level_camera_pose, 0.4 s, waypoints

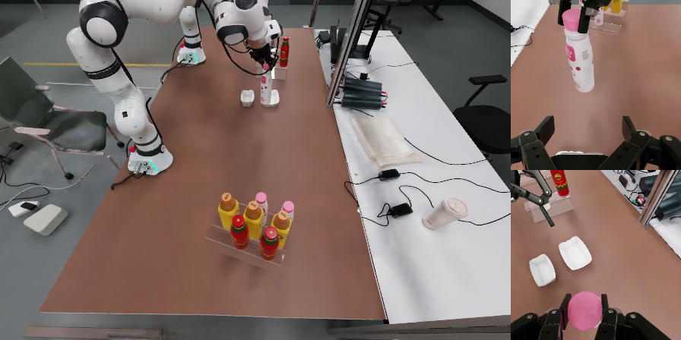R 59 558 1020, 27 85 45, 86 0 -51, 40. L 27 596 1182, 1 70 -71, -100 1 -1, 82. Camera 930, 0 80 59, 100 0 0
R515639505527585545586500449040 L507649545501570429400501499082

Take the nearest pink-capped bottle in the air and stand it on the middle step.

R512638519516585551595500469000 L509655544500571430400500500082
